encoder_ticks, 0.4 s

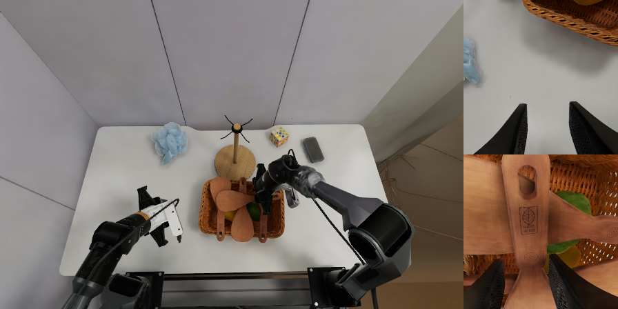R joints 33 104 -67 12 52 116, 269 -68 123, -2 21 -98, -100 -5 1, 35. L joints -19 51 -34 -7 46 59, 209 217 205, 48 -20 -85, -85 -34 -40, 35. Camera 20 33 915, 46 -2 -89, -3 -100 1
2420,3236,1282,2180,2641,3366,35,1831,2623,1656,1967,2569,2717,35

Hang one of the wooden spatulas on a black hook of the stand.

2422,3247,1297,2177,2623,3363,34,1831,2623,1656,1967,2569,2717,34
